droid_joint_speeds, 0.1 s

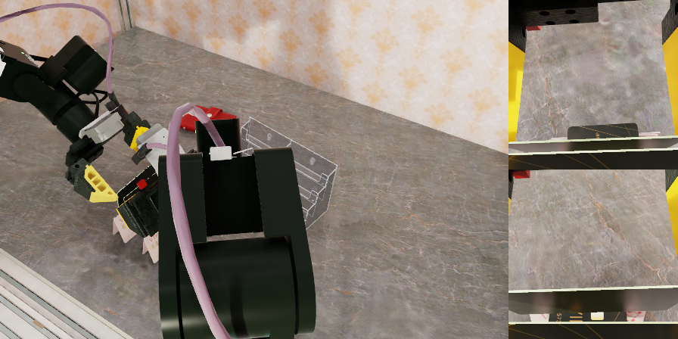R joints 39 93 44 11 -39 -28, 247 30 113, 8 88 -47, 100 -8 3, 85. L joints -17 85 46 -19 56 58, 246 66 124, -2 -87 -49, -100 6 -7, 85. Camera -122 -392 652, 62 40 -68, 54 -84 0

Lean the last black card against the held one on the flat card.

[-0.01, 0.02, -0.03, -0.01, -0.02, -0.02, 0.12, 0.00, 0.04, -0.01, -0.05, -0.01, 0.04, 0.12]
